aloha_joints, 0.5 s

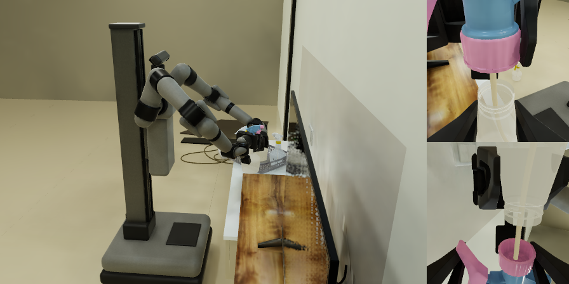R joints -67 41 -100 -96 -116 41 6, 464 45 297, 42 91 -3, -91 42 0, 62. L joints -42 42 -58 -75 48 -26 -87, 447 53 227, -41 -88 -22, -91 42 2, 34. Torso joints 338. Base. Camera 453 -1679 892, -10 93 -34, 99 11 0
[-0.741, 0.738, -1.004, -1.301, 0.833, -0.458, -1.513, 0.38, -1.173, 0.707, -1.745, -1.677, -2.030, 0.708, 0.102, 0.69, 0.338, 0.000, 0.000, 0.000]

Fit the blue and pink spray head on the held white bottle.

[-0.741, 0.738, -1.004, -1.301, 0.833, -0.458, -1.513, 0.00, -1.150, 0.645, -1.799, -1.584, -2.039, 0.788, 0.100, 0.23, 0.338, 0.000, 0.000, 0.000]
